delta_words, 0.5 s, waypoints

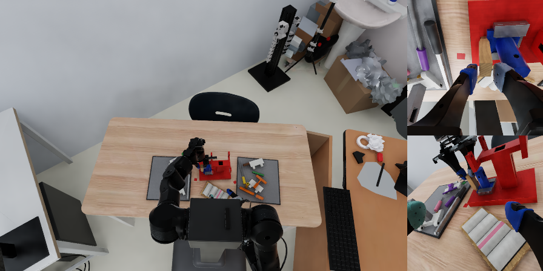R 61 1134 294, -44 11 89, 83 44 35, 94. L -31 1170 444, 9 97 -21, 100 -8 5, 19. Camera 1246, -2 88 47, 100 2 0

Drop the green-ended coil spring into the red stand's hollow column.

R right 0 tipaway 0 open 1 L left 27 up 46 away 18 tipaway 10 cw 8 tipright 2 open 1
